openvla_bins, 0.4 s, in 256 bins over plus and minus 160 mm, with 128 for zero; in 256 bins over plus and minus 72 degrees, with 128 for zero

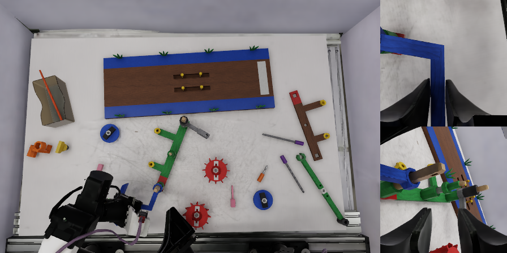R -55 246 663, -62 -75 22, 33 -50 -80, 27. L -153 244 727, 70 23 68, -18 97 -15, 12. Camera 841, 1 -13 -99

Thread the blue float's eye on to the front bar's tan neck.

128 128 128 128 128 128 83 128 129 136 128 127 128 0
